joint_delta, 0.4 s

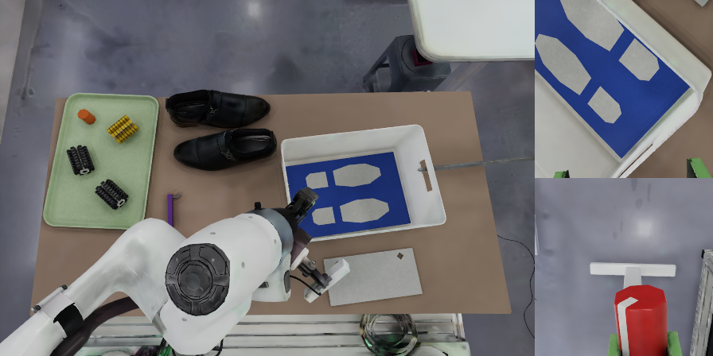R joints -60 23 29 -102 -9 121 59, 534 -755 104, 0 5 -100, -100 -9 0, 29. L joints -24 -10 -27 -132 -9 151 88, 376 -59 221, 28 -37 -88, -69 55 -46, 70. Camera 305 3 847, 23 -1 -97, -2 -100 0

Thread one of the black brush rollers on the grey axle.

R499485505479507510504471 L497451547473462426566500
